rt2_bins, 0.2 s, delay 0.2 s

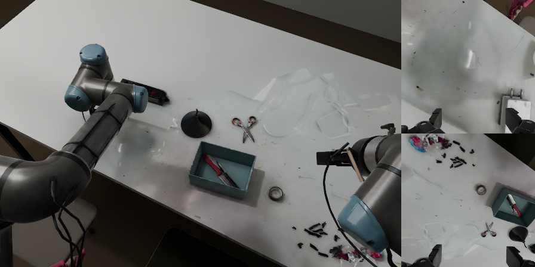R 372 -362 409, 48 2 -88, 0 100 2, 87. L 742 250 73, -2 0 -100, -10 100 0, 87. Camera 2 -31 1105, 54 -2 -84, -4 -100 0

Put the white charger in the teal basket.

0 128 128 128 128 128 128 0 128 133 127 128 128 127 0
